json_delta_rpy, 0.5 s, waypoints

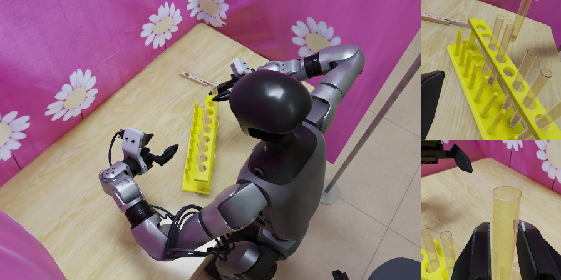R 255 -100 222, 53 83 -18, 84 -55 -5, 14. L 278 83 194, 2 -97 -26, -96 -9 28, 81. Camera -117 397 1027, 31 -41 -86, -78 -63 2

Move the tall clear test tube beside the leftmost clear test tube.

{"right": {"position": {"x": -8.6, "y": 65.3, "z": -7.5}, "rotation": {"roll": 1.3, "pitch": -1.3, "yaw": 2.3}, "grip": 0.00}, "left": {"position": {"x": 0.0, "y": 0.1, "z": -0.6}, "rotation": {"roll": 0.4, "pitch": -0.1, "yaw": -0.1}, "grip": 1.00}}
